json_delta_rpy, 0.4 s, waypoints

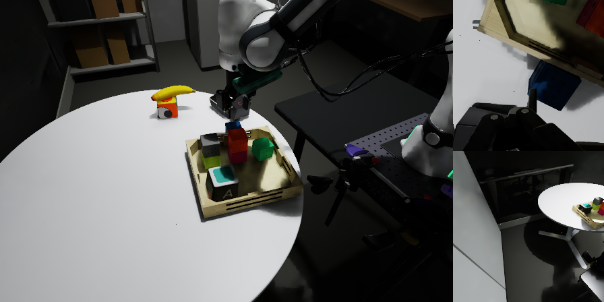R 460 -369 129, 0 -1 -100, 97 24 0, 72. Camera 801 263 653, -31 -65 -70, -90 44 0

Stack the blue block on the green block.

{"arm": {"position": {"x": -8.8, "y": -21.9, "z": -22.2}, "rotation": {"roll": 0.0, "pitch": 0.3, "yaw": -23.9}}}
